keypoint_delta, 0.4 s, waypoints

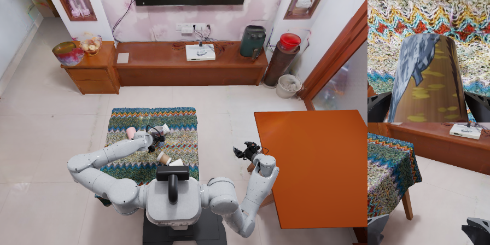R 345 1180 520, -34 57 75, 91 1 41, 79. L -182 1224 604, 26 83 50, -97 24 10, 69. Camera 1362, -1 86 51, 100 1 0

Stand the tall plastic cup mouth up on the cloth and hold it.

L459546469534432577518456532
